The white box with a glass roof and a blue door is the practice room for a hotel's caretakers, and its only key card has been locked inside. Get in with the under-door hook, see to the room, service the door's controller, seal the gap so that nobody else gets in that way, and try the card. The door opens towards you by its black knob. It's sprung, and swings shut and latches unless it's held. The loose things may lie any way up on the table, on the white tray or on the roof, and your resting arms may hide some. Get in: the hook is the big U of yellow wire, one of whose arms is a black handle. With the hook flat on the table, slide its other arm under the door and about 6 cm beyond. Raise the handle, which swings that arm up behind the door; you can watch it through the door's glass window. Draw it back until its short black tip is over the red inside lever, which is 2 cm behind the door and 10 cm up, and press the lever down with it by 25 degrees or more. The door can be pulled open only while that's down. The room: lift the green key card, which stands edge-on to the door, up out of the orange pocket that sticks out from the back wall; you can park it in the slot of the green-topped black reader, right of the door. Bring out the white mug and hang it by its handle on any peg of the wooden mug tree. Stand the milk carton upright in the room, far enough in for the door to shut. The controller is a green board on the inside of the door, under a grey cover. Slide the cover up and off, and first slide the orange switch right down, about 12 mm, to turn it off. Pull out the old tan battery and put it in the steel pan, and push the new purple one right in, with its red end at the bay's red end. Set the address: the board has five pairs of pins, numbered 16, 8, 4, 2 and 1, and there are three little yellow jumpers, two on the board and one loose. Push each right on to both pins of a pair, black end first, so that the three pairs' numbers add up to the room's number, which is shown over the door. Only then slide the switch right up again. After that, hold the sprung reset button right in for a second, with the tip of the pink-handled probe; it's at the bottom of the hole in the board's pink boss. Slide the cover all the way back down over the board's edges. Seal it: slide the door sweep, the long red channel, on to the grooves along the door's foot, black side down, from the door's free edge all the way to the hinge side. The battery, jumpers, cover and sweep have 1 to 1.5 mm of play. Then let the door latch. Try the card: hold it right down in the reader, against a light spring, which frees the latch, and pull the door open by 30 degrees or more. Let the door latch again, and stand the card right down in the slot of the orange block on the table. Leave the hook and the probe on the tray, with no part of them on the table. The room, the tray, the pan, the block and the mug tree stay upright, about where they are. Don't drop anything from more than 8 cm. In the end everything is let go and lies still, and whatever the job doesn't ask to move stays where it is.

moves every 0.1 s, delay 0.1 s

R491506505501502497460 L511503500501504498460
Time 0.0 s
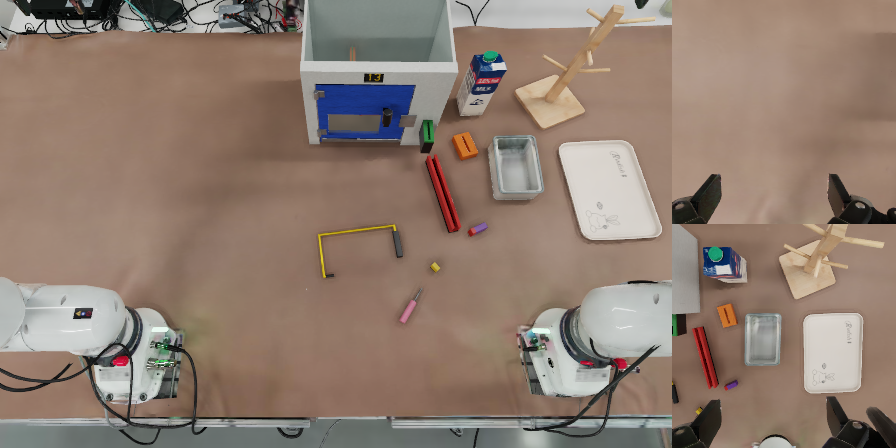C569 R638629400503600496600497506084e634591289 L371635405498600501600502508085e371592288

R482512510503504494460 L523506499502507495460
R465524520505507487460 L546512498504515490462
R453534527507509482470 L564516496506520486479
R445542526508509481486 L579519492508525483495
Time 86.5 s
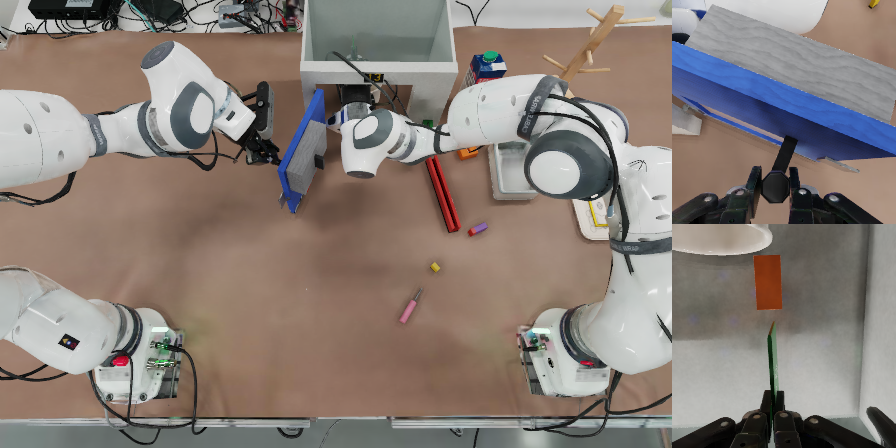C569 R508705453497491600400501497003e595639337 L459710375542591499503497400023e380592288

R507500453 L489500508
R510500446 L489500508
R513501442 L489500508
R517503437498502503497 L489500508
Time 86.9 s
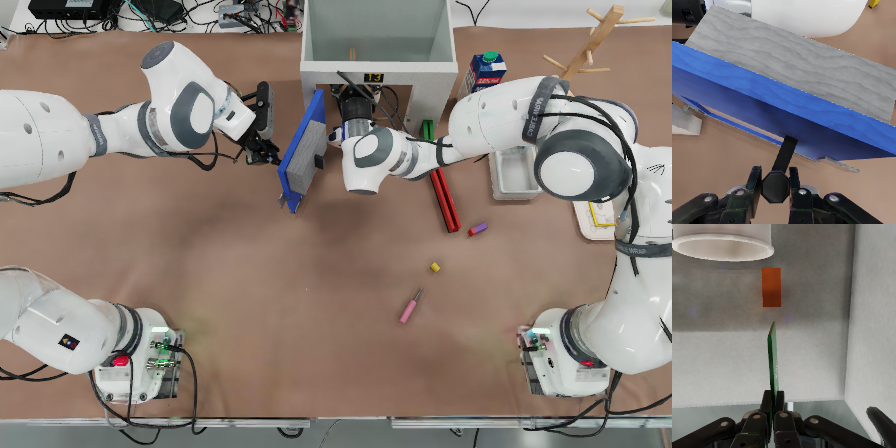C569 R508705439495490599400503496003e595633334 L459710375542591499503497400023e380592288

R518504432498502503497 L489500508
R519505430498502503497 L489500508
R519506430498502502497e494472470 L489500508
R529515439499501500497e494476474 L489500508
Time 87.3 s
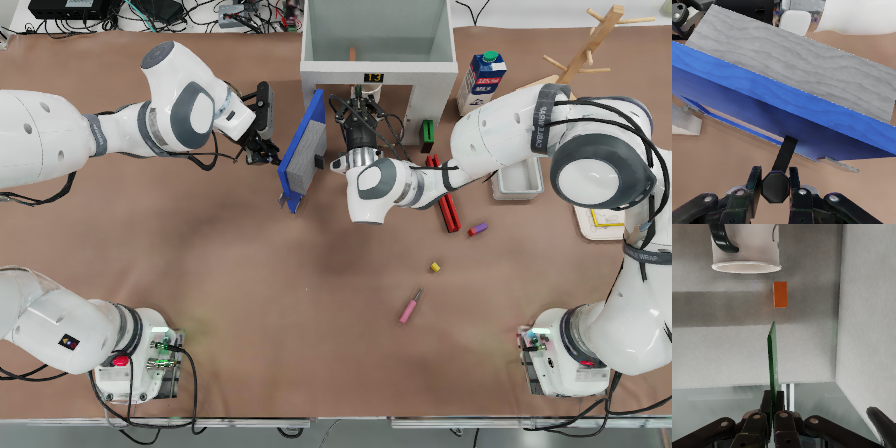C569 R511706421495490599400502496003e595627329 L459710375542591499503497400023e380592288

R539522447500500499497 L489500508
R557524463502500498497 L489500508
R571524476503501497497 L489500508
R579508489505503499497 L489500508
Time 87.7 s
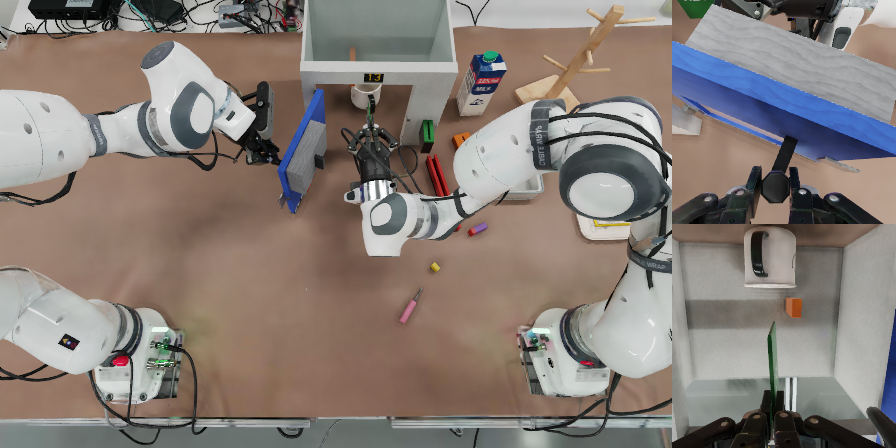C569 R523714404494489599400507495003e595621324 L459710375542591499503497400023e380592288

R579492496506503501497 L489500508
R571475501506503504497 L489500508
R563464503506503506497 L489500508
R551464504506502507497 L489500508
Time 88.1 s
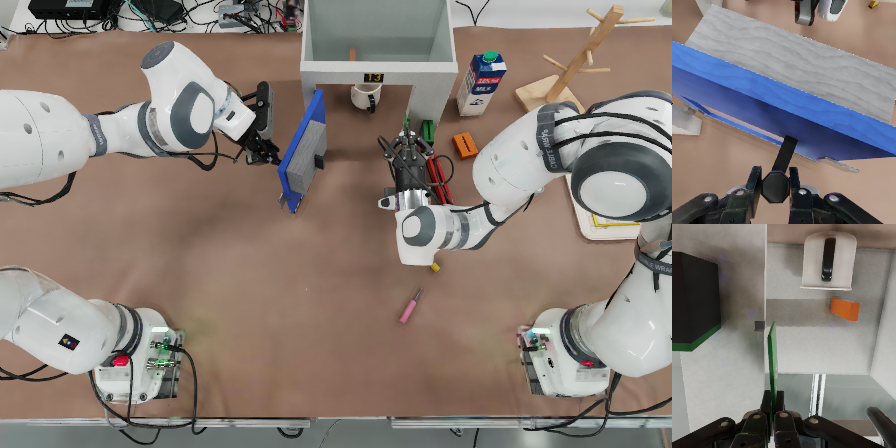C569 R546712403498483598400507499003e599617323 L459710375542591499503497400023e380592288

R543468503505502507497 L489500508
R531480503504501506497 L489500508
R523490503503501505497 L489500508
R513500504502501504497 L489500508
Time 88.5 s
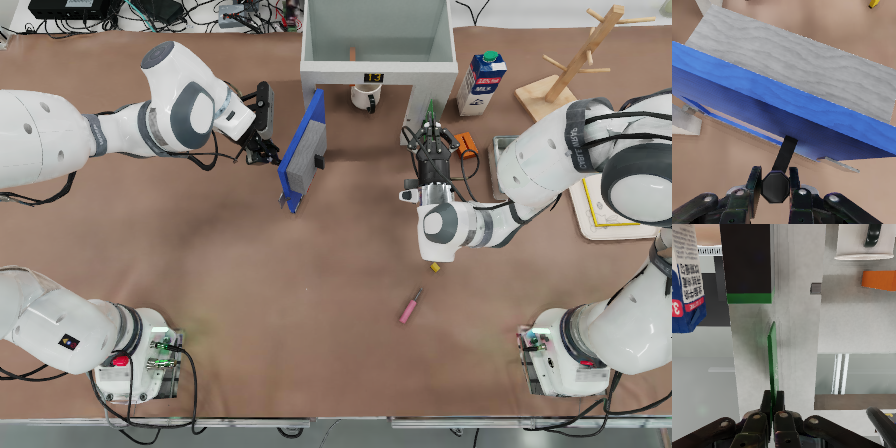C569 R556705403500478598400504501003e603611319 L459710375542591499503497400023e380592288

R506507505501500504497 L489500508
R501510506500500504497 L489500508
R499512506500500503497 L489500508
R498511506 L489500508
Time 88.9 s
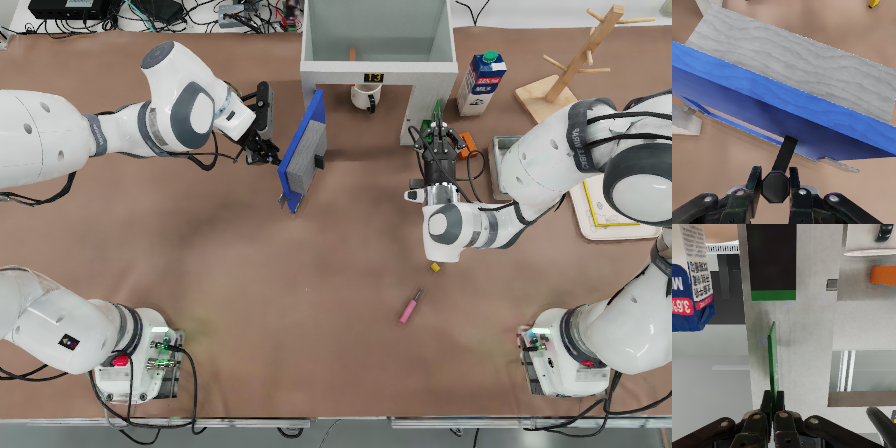C569 R559705403501477597400503502003e604611319 L459710375542591499503497400023e380592288

R497509506 L489500508
R496507507500500503497 L489500508
R496506507500500503497 L489500508
R496505507 L489500508
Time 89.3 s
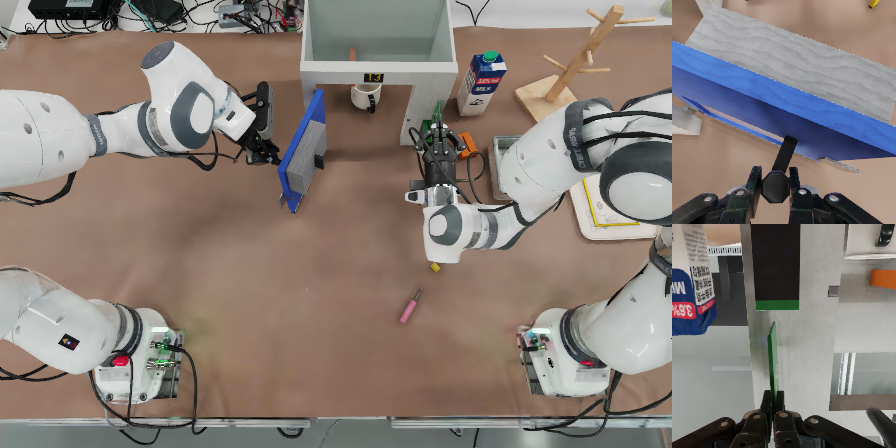C569 R560707403501477597400502502003e603612320 L459710375542591499503497400023e380592288

R495504507 L489500508
R495504506 L489500508
R495504506 L489500508
R496504504 L489500508
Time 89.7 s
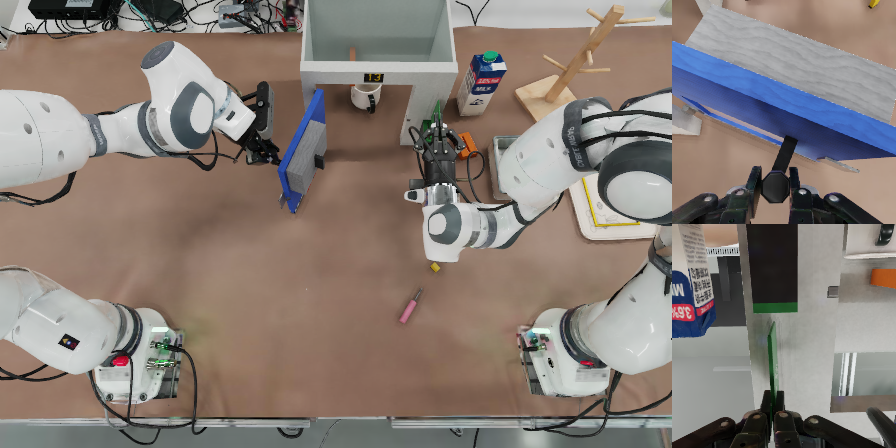C569 R560707404501477597400501502003e603612320 L459710375542591499503497400023e380592288

R496503502 L489500508
R497502501 L489500508
R497501501 L489500508
R498500501 L489500508
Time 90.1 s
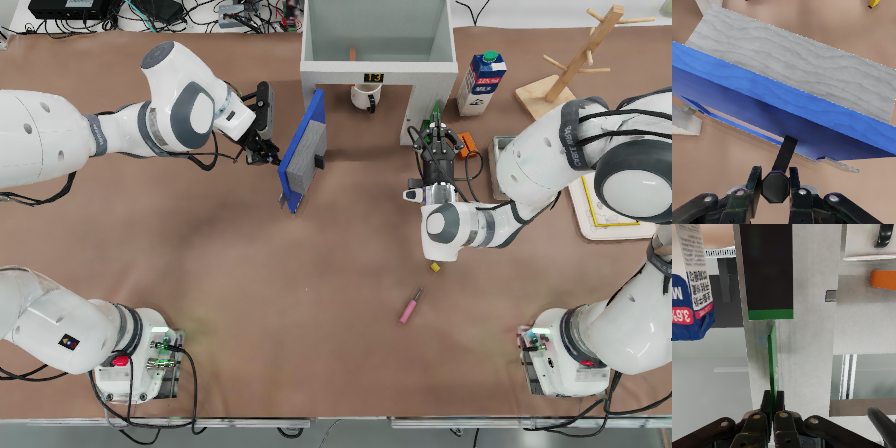C569 R559708404502477597400501502003e603613321 L459710375542591499503497400023e380592288

R498500501 L489500508
R498501501 L489500508
L489500508
L489500508
L489500508
L489500508
R500504501500501501497 L489500508
R500507500500501502497 L489500508
R501510500 L489500508
R502511500 L489500508
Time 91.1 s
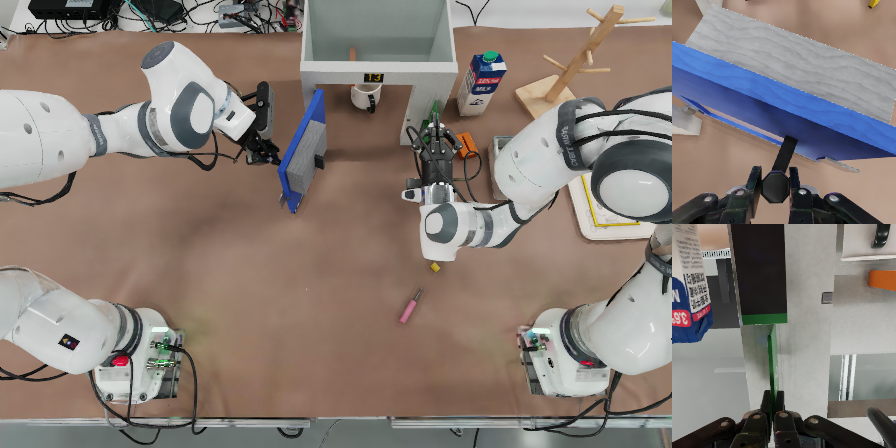C569 R558708405502477597400500502003e602614322 L459710375542591499503497400023e380592288

R502511500 L489500508
R501509500 L489500508
R500508500 L489500508
R500506500 L489500508
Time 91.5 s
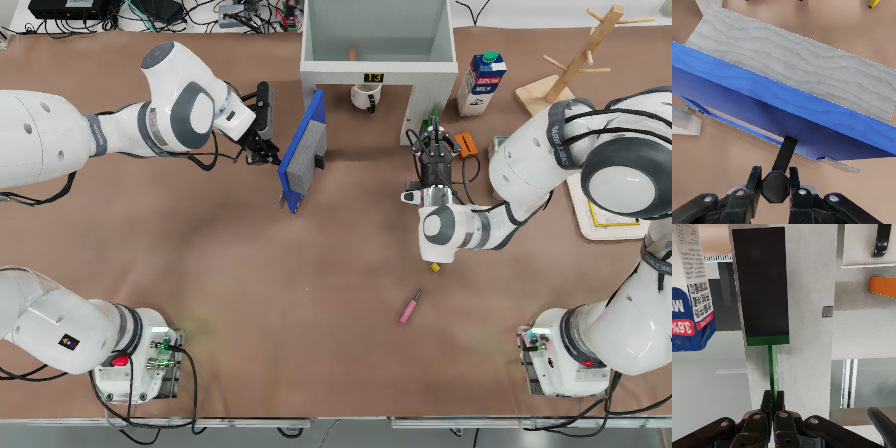C569 R559712404502477597400499502003e601616324 L459710375542591499503497400023e380592288

R500504500 L489500508
R500504500 L489500508
R501503501 L489500508
R501503501 L489500508
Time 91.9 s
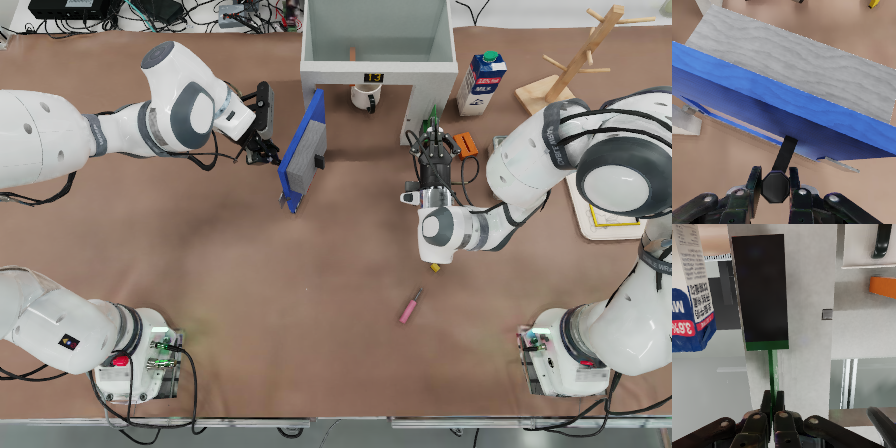C569 R559712404503476597400499502003e600617324 L459710375542591499503497400023e380592288

R501503501 L489500508
R501503501 L489500508
R501503501 L489500508
R501503501 L489500508
R500503501 L489500508
R500503501 L489500508
R500503501 L489500508
R500503501 L489500508
R500503501 L489500508
R500503499498501500497 L489500508
R500504497 L489500508
R500504496496501500497 L489500508
R500504494495501500497 L489500508
R500505495494501500497 L489500508
R500507497492501500497 L489500508
R500509498491501500497 L489500508
R500511499490501500497 L489500508
R500513500489501500497 L489500508
R500514501488501500497 L489500508
R500518502487501500497 L489500508
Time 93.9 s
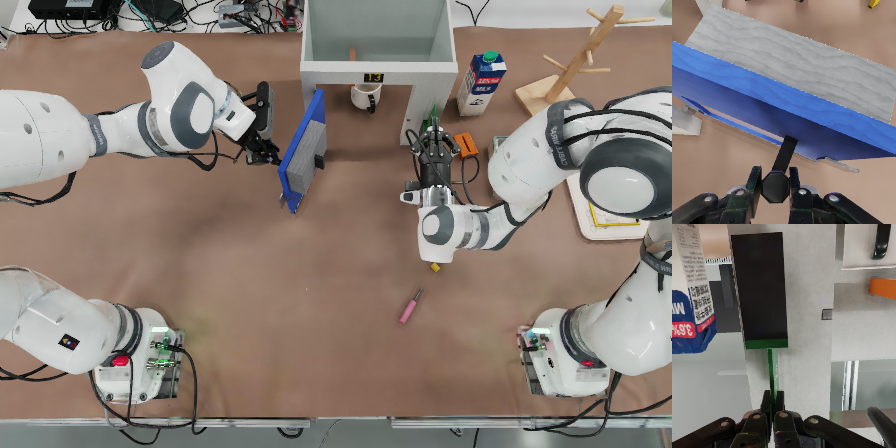C569 R559712405503478598400498503003e601616323 L459710375542591499503497400023e380592288

R500521503487501500497 L489500508
R500525504488501500497 L489500508
R500529505489501500497 L489500508
R500529504489501499497 L489500508
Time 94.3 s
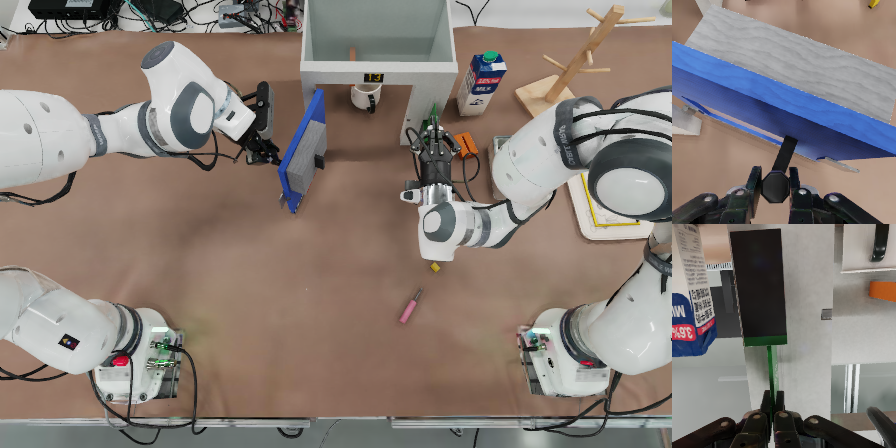C569 R559712405503481598400498503003e602614322 L459710375542591499503497400023e380592288

R500529504489501499497 L489500508
R500529504489501499497 L489500508
R500529504489501499497 L489500508
R500529504489501499497 L489500508
R500529504489501499497 L489500508
R500529504489501499497 L489500508
R500529504489501499497 L489500508
R500529504489501499497 L489500508
R500529504489501499497 L489500508
R500529504489501499497 L489500508
R500529504489501499497 L489500508
R500529504489501499497 L489500508
R500500500500500500497 L489500508
L489500508
L489500508
L489500508
L489500508
L489500508
L489500508
L489500508
L489500508
Re501500501 L489500508
Re500500500 L489500508
Re500500500 L489500508
Re500500500 L489500508
L489500508
L489500508
L489500508
L489500508
L489500508
L489500508
L489500508
L489500508
L489500508
L489500508
L489500508
L489500508
L489500508
R500495500 L489500508
R500490500 L489500508
R500484499 L489500508
R500478499501500500497 L489500508
R500470498503500499497 L489500508
R500462496504500499497 L489500508
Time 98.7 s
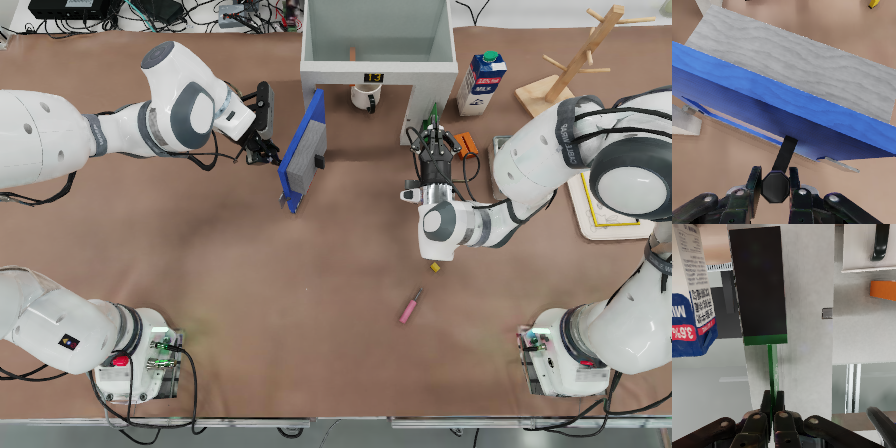C569 R559711405504481598400497503003e602614322 L459710375542591499503497400023e380592288

R501461495504501498497 L489500508
R502462493504501497497 L489500508
R505474493503501497497 L489500508
R508484493502501497497 L489500508
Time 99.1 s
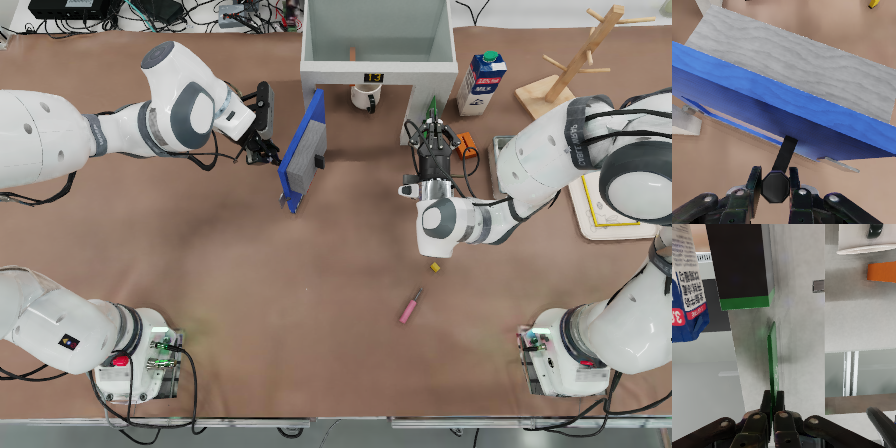C569 R557705406503478598400496502003e603612320 L459710375542591499503497400023e380592288

R509493493501502497497 L489500508
R509498493501502497497 L489500508
R509501493501502498497 L489500508
R509504493501502498497 L489500508
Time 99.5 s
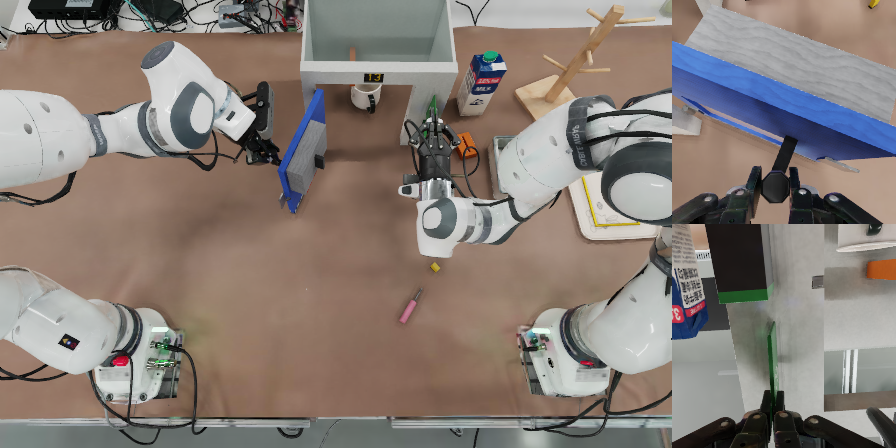C569 R557705406503478598400497502003e603612320 L459710375542591499503497400023e380592288

R508503494502502498497 L489500508
R508501495503502498497 L489500508
R507497496503501499497 L489500508
R505494497503501499497 L489500508
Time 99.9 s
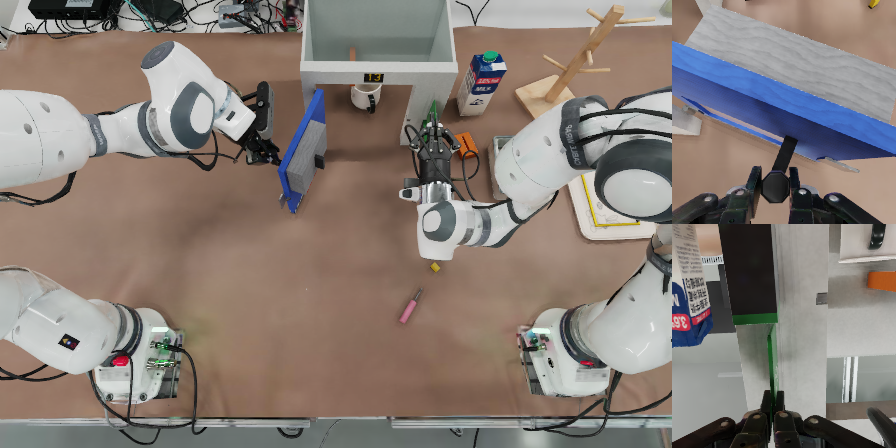C569 R558709405503479598400498503003e603613321 L459710375542591499503497400023e380592288

R504491497503501499497 L489500508
R503489497503501500497 L489500508
R503489497503501500497 L489500508
R503489497503501500497 L489500509
R503489497503501500497 L489500508
R503489497503501500497 L489500508
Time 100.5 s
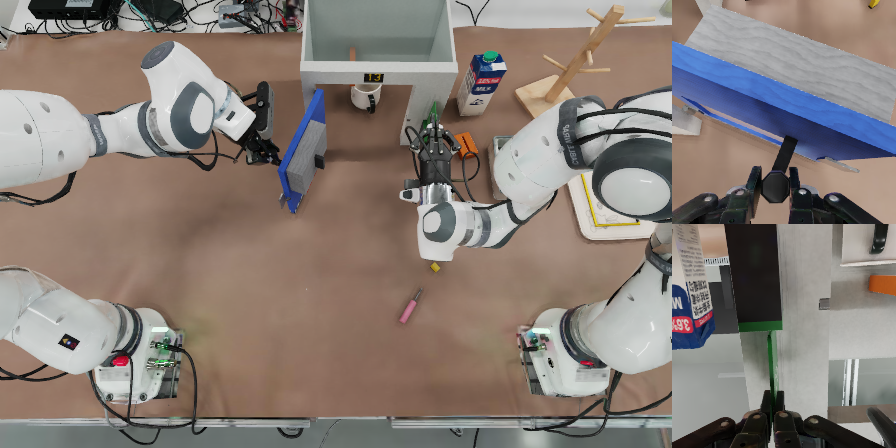C569 R558709405503480598400498503003e602614322 L459710375542591499503497400023e380592288

R503490497503501500497 L489500508
R503492497 L489500509
R503495497 L489500509
R503496498 L489500508
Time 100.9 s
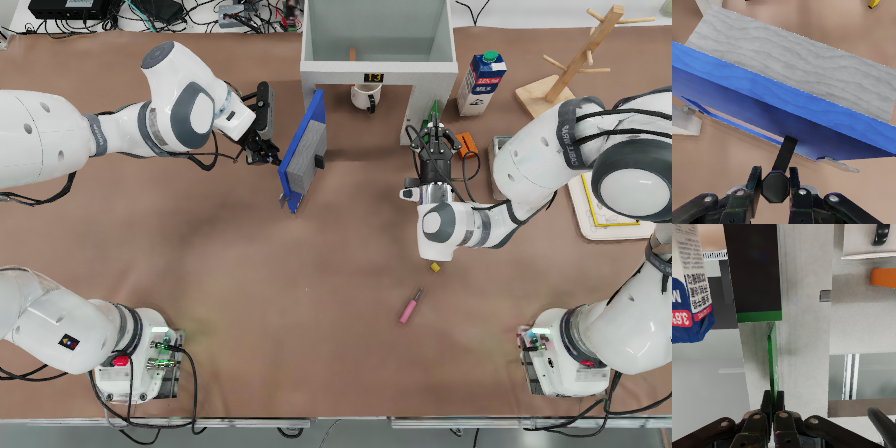C569 R558708405503477597400498503003e602614322 L459710375542591499503497400023e380592288

R503496498 L489500509
R503497498 L489500509
R503497498 L489500509
R503497498 L489500508
R503497498 L489500508
R503497498 L489500509
R503497498 L489500508
R503497498 L489500508
R503497498 L489500509
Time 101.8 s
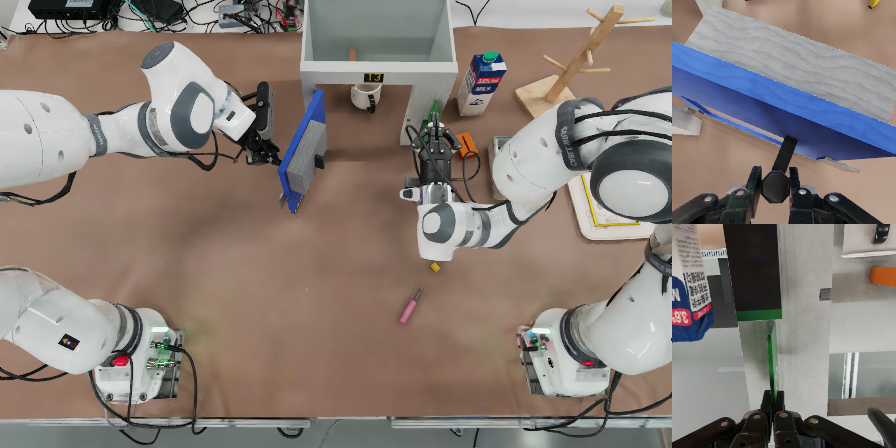C569 R558707404503477597400498503003e602614322 L459710375542591499503497400023e380592288

R503497498 L489500509
R502497498 L489500509
R502498499 L489500508
R502499499 L489500509
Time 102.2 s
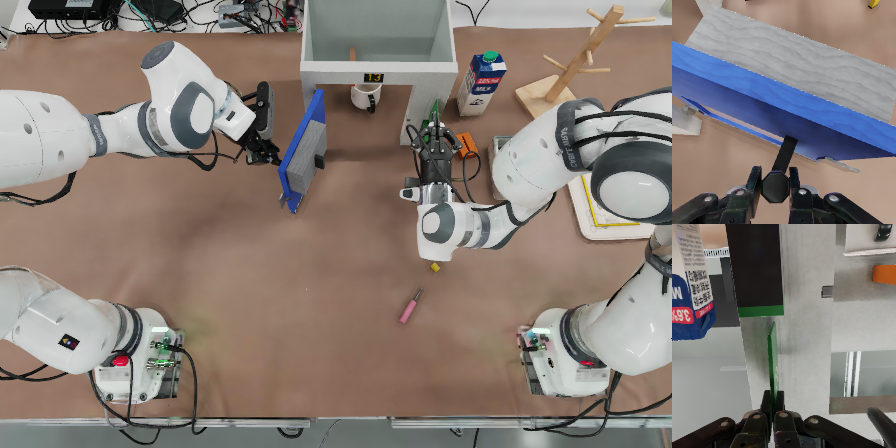C569 R558707404504476597400498504003e602613321 L459710375542591499503497400023e380592288

R502500499 L489500509
R502500499 L489500509
R502500499 L489500509
R501500499 L489500509
R501500499 L489500508
L489500509
L489500509
L489500508
L489500509
L489500508
L489500509
L489500509
R500504499 L489500508
R500507499 L489500508
R500510498 L489500509
R500512498 L489500508
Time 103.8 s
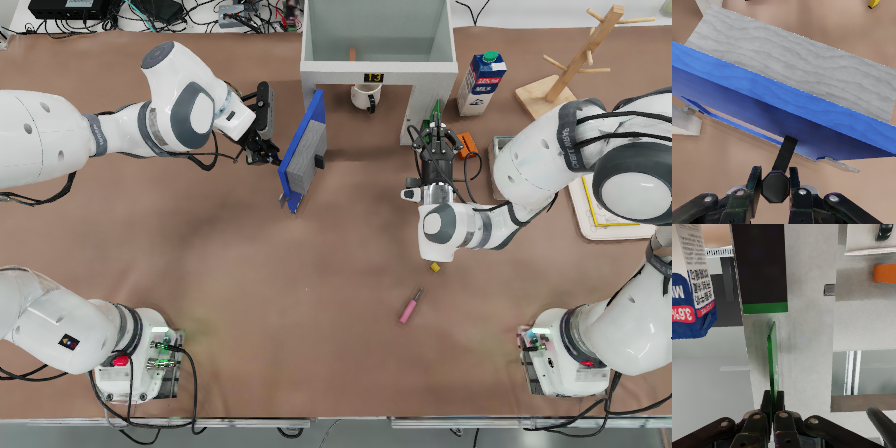C569 R559707404504477597400498504003e602613321 L459710375542591499503497400023e380592288

R499514499 L489500508
R499515499 L489500509
R498516500 L489500509
R498516500 L489500508
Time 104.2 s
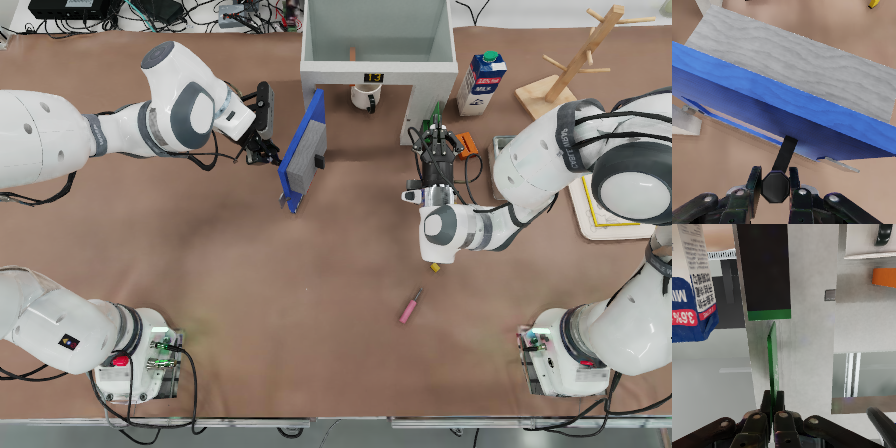C569 R560709403504478597400498503003e602613321 L459710375542591499503497400023e380592288

R498515501 L489500509
R497515502 L489500509
R497512502 L489500509
R496510502 L489500509
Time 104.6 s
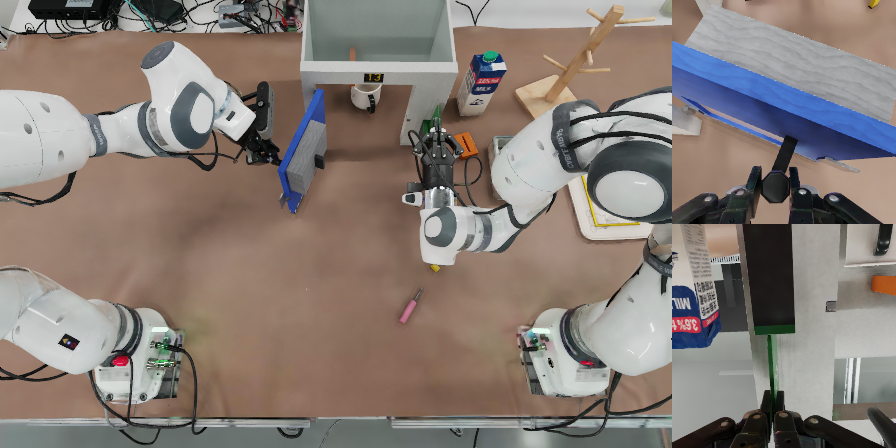C569 R560711403504478598400498503003e601614322 L459710375542591499503497400023e380592288

R495509503 L489500508
R495509503 L489500508
R495509503 L489500508
R495509503 L489500509
R495509503 L489500509
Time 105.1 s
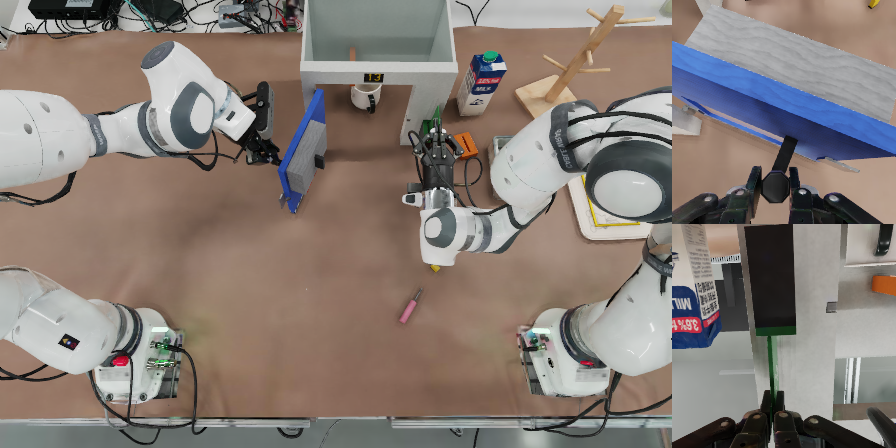C569 R560711402504478597400499503003e601615322 L460710375542591499503497400023e380592288

R495509503 L489500508
R496509503 L489500508
R497509503 L489500508
R498508501 L489500509
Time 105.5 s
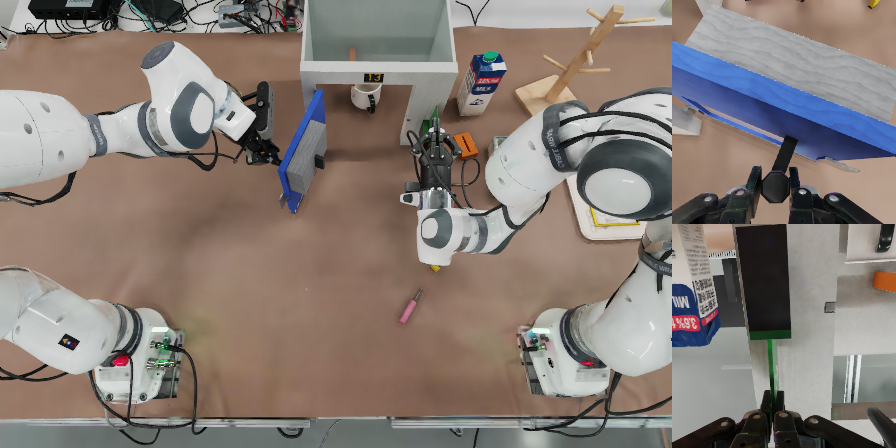C569 R559712403505476597400498505003e599617324 L460710375542591499503497400023e380592288

R499505500 L489500509
L489500509
R500495498 L489500509
R500493498 L489500509
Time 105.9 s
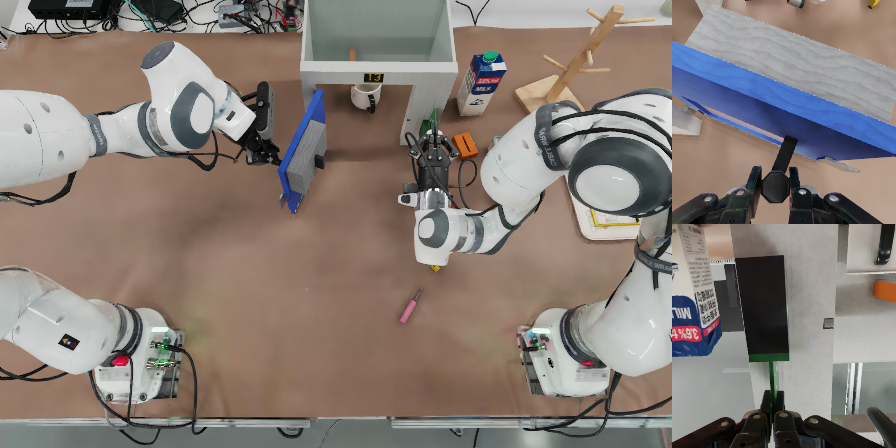C569 R559715404506477597400498505003e599619325 L460710375542591499503497400023e380592288

R500493498 L489500509
R500493498 L489500509
R500493498 L489500509
R500493498 L489500509
R500493498 L489500509
R500493498 L489500509
R500493497499499499497 L489500509
R500493495 L489500509
R500493493497500499497 L489500509
R499493492496500499497 L489500509
R500494493495500499497 L489500509
R500496494494501499497 L489500509
R500498495493501499497 L489500509
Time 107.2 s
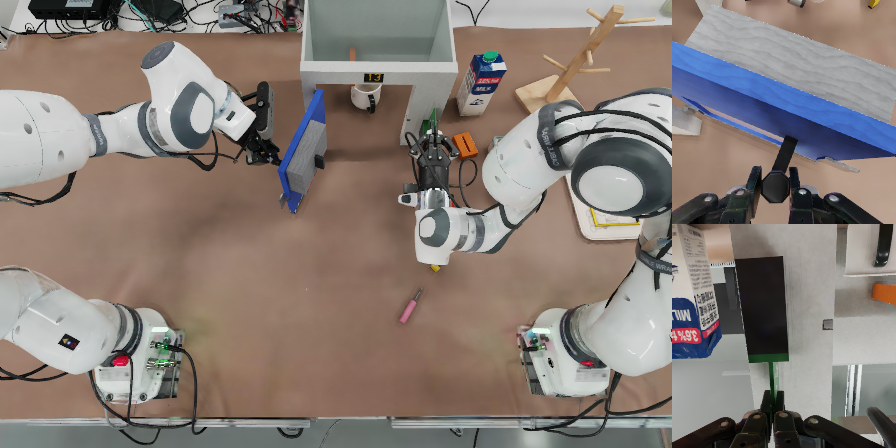C569 R559715404505479598400498505003e599618325 L460710375542591499503497400023e380592288

R500499495493501499497 L489500509
R500501496492501499497 L489500509
R500502497492501499497 L489500509
R500504497493501499497 L489500509
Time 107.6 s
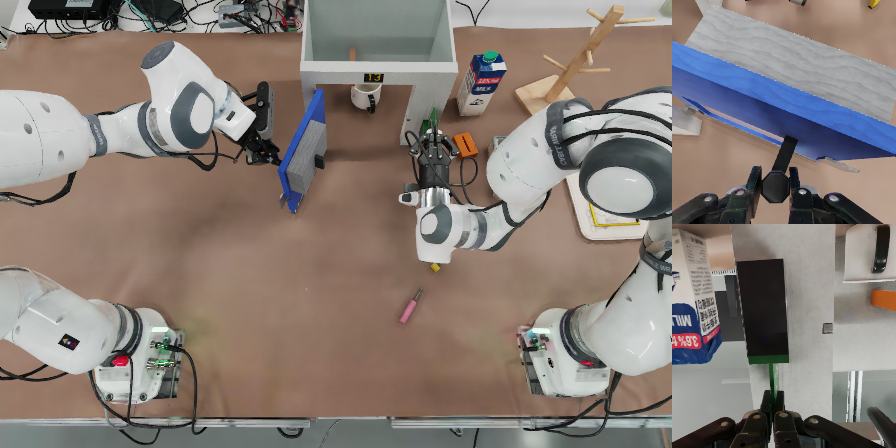C569 R559716405505483598400498505003e600616324 L460710375542591499503497400023e380592288

R500505498494501499497 L489500509
R500507499495501499497 L489500509
R500508500495501499497 L489500509
R500507500495501499497 L489500508
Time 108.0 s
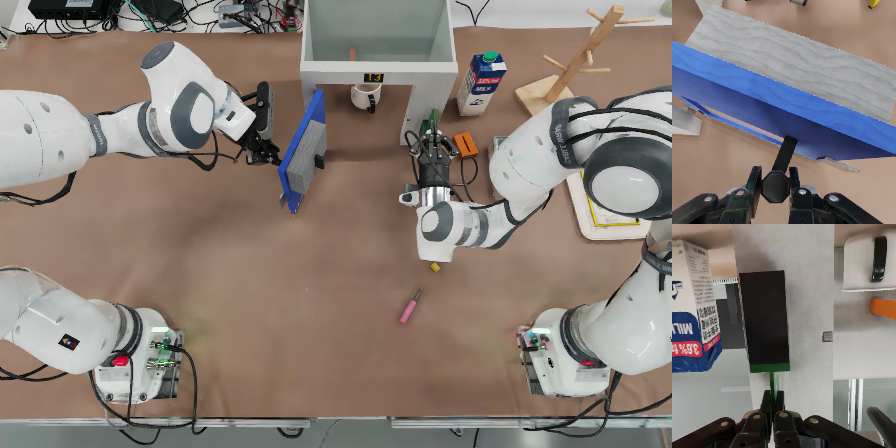C569 R559717405505487599400498504003e601616323 L460710375542591499503497400023e380592288

R500506499496501499497 L489500509
R500504499497502499497 L489500509
R500503499497502499497 L489500508
R500503499497502499497 L489500509
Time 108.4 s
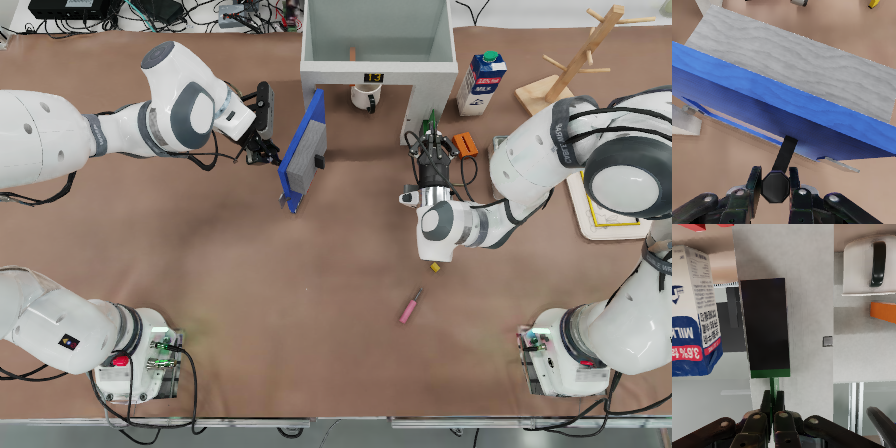C569 R559718405505488599400498504003e602616323 L460710375542591499503497400023e380592288

R500503499497502499497 L489500509
R500503499497502499497 L489500509
R500503499497502499497 L489500508
R500502499498501499497 L489500509
R500501498 L489500509
R500501498 L489500509
R500501498 L489500509
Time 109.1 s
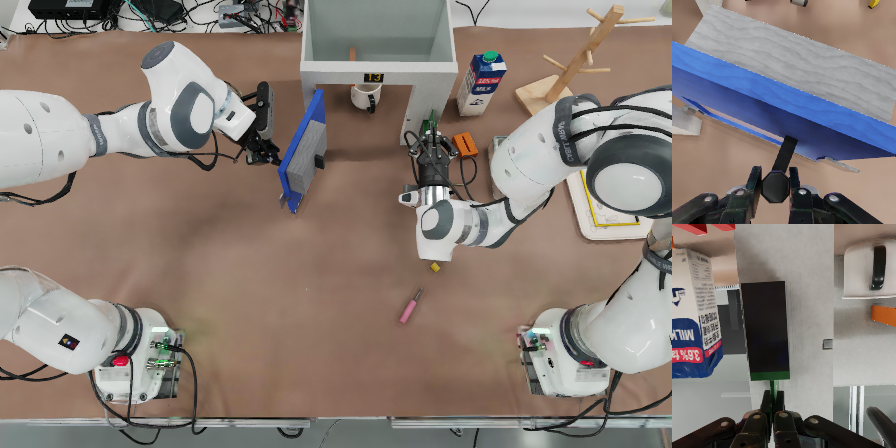C569 R559719405505490599400498505003e602615324 L460710375542591499503497400023e380592288

R500501498 L489500509
R500501498499501500522 L489500509
R500501498499501500522 L489500508
R500501498499501500522 L489500508
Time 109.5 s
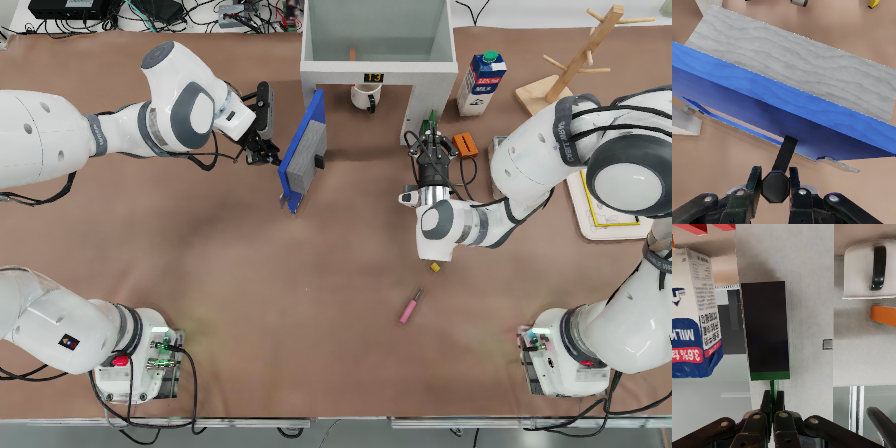C569 R559719405505490599400498505009e602615324 L460710375542591499503497400023e380592288

R502498500500501499509 L489500509
R504497502 L489500509
R504496503 L489500508
R504496503 L489500509
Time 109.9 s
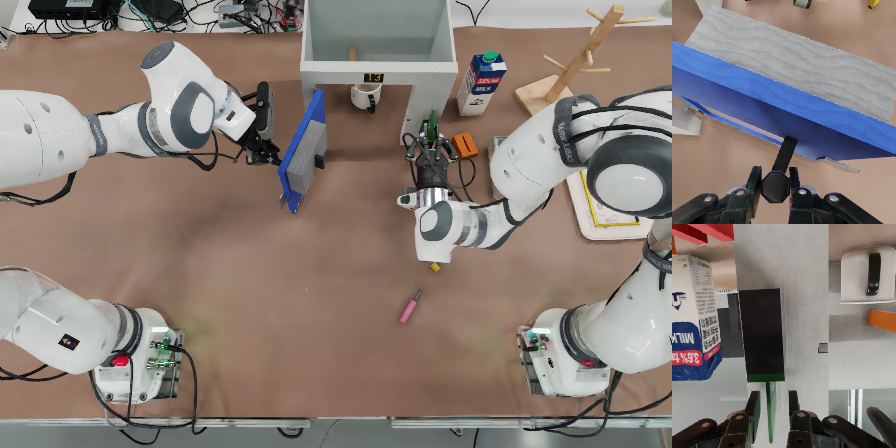C569 R558720404505492600400499505025e602615324 L460710375542591499503497400023e380592288

R504496503 L489500509
R504496503 L489500508
R504496503 L489500509
R504496502 L489500509
R502497496 L489500509
R501498489502499501500 L489500509
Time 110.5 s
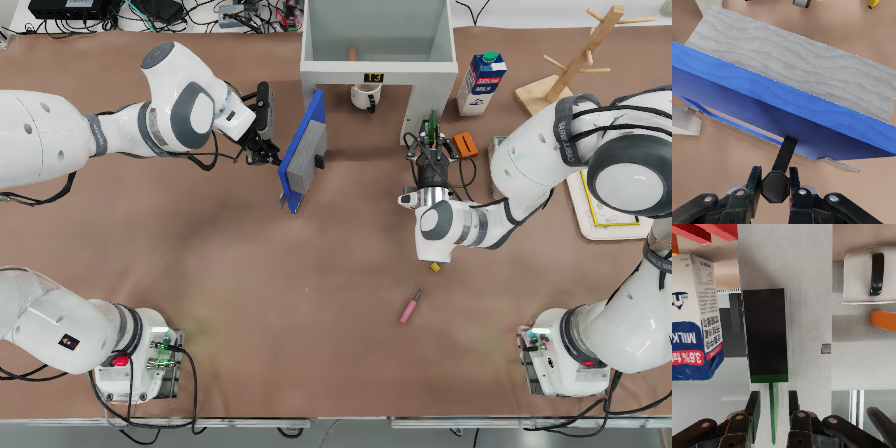C569 R559720405506492599400499506025e602615324 L460710375542591499503497400023e380592288

R499498477 L489500509
R498499466 L489500509
R492495465501499513512 L489500509
R486490469499499525512 L489500509
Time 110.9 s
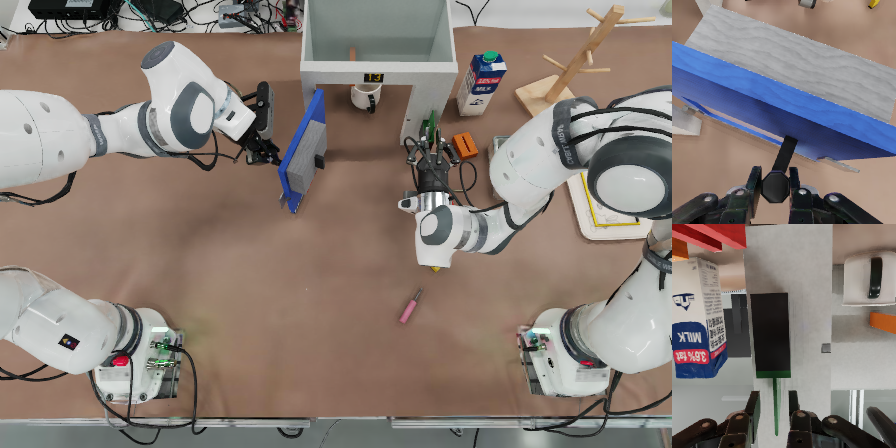C569 R559720400506492600400499506025e602615323 L460710375542591499503497400023e380592288

R478482482497500541511 L489500509
R473474494495500552500 L489500509
R471473505494501559500 L489500509
R471474512493502562500 L489500508
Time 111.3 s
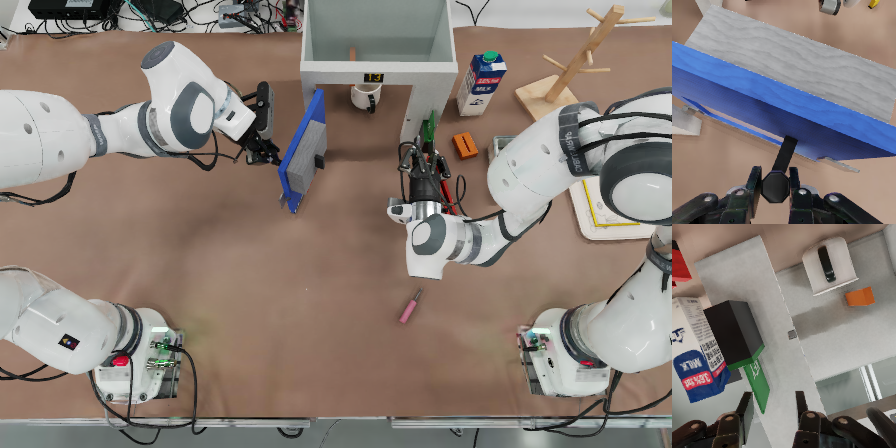C569 R552718394508499600408462507036e602612320 L460710375542591499503497400023e380592288

R472480515493505564500 L489500509
R472488515493506565500 L489500509
R471497515493508566500 L489500509
R471505515493510566500 L489500509
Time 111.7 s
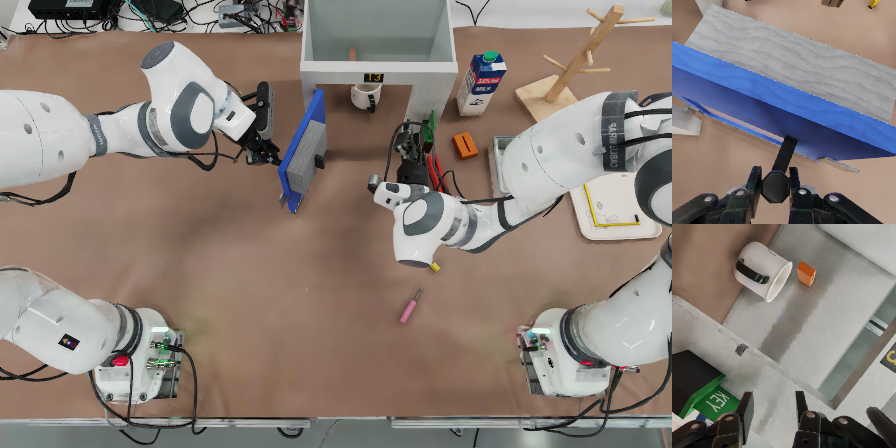C569 R543712397508512599449415514036e608607317 L460710375542591499503497400023e380592288

R472513517492513566500 L489500509
R472520519492514565500 L489500509
R473530522492516565500 L489500509
R474538524492518564500 L489500509
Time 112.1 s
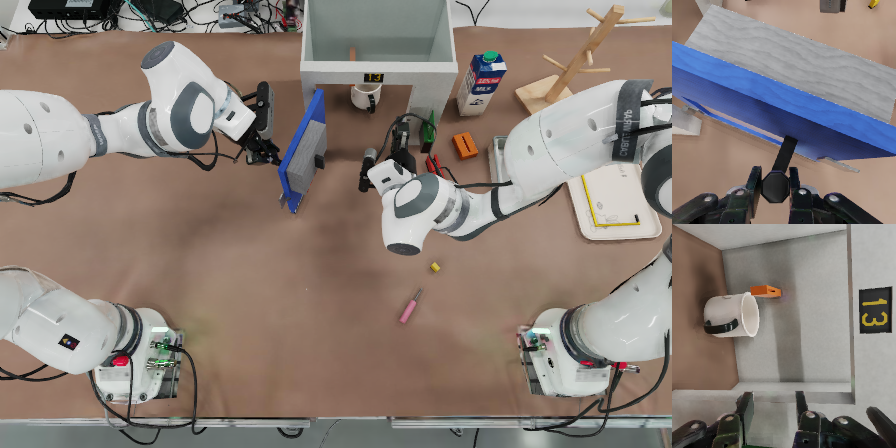C569 R535712401506522597513403521036e610608319 L460710375542591499503497400023e380592288

R476546526492519562500 L489500509
R477550528493519560500 L489500509
R478550529494518556500 L489500509
R479549529495517552500 L489500509
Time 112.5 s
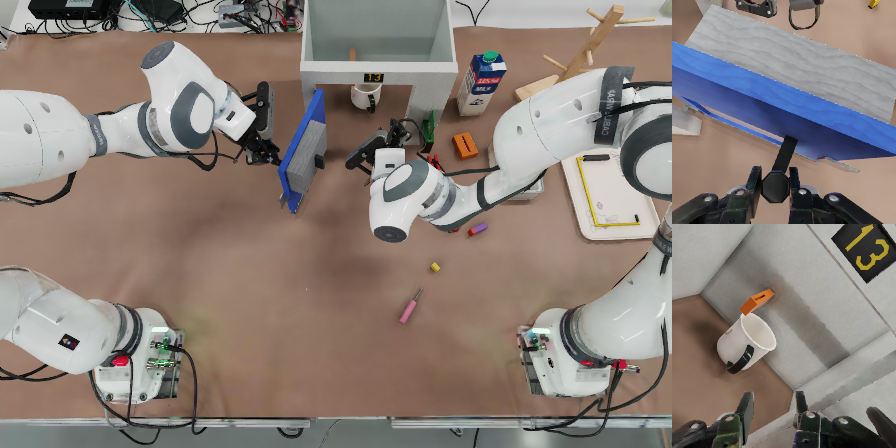C569 R530722406507533594570431519036e610616329 L460710375542591499503497400023e380592288

R481547528496516548500 L489500509
R482545527496515545500 L489500509
R483542527497513540500 L489500508
R485539528497512536500 L489500508
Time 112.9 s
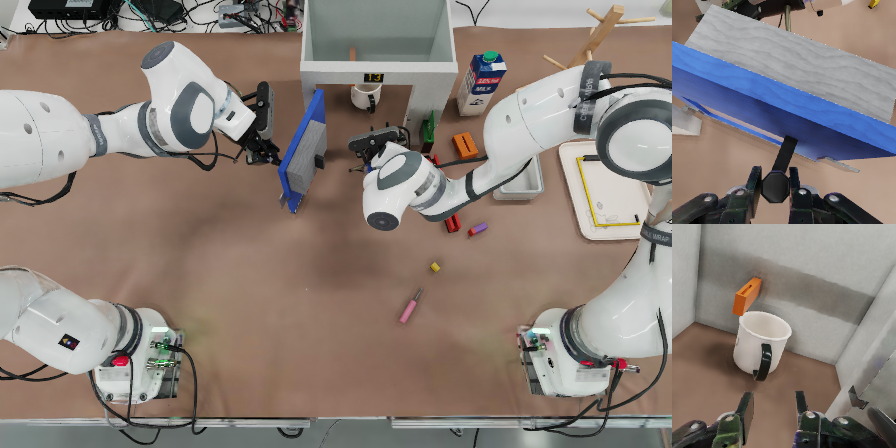C569 R527735414505540591597476506036e611628339 L460710375542591499503497400023e380592288

R488533529498509526500 L489500509
R490528529499506518500 L489500509
R492522527500503511500 L489500509
R493519524501501507500 L489500509
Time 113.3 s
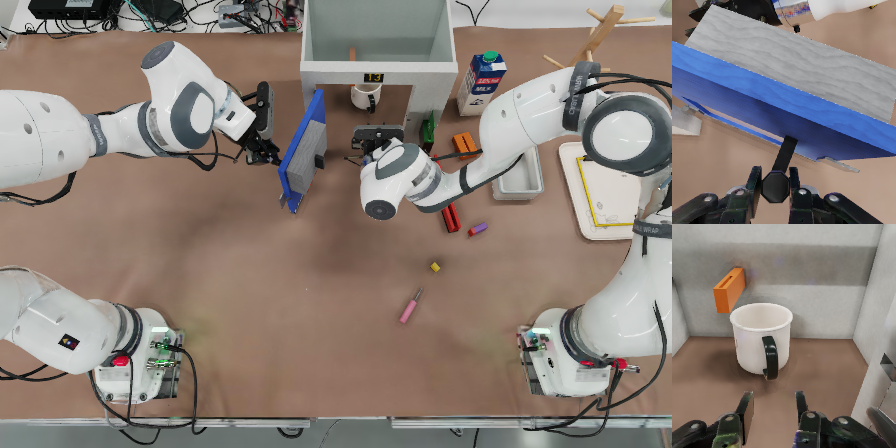C569 R525742420504543590600495499036e612635344 L460710375542591499503497400023e380592288

R495516520501500505500 L489500509
R496514517502500504500 L489500509
R496512512502500503500 L489500509
R496510509502500502500 L489500509
